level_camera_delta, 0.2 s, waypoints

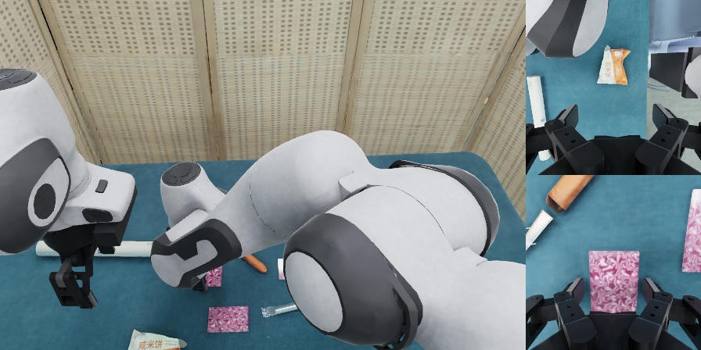R -144 820 492, 0 100 0, 3 0 -100, 68. L -249 530 314, 1 100 -4, 0 -4 -100, 85. Camera 835, -1 71 70, 100 1 0

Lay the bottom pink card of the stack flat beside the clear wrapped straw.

R500500500500500500492
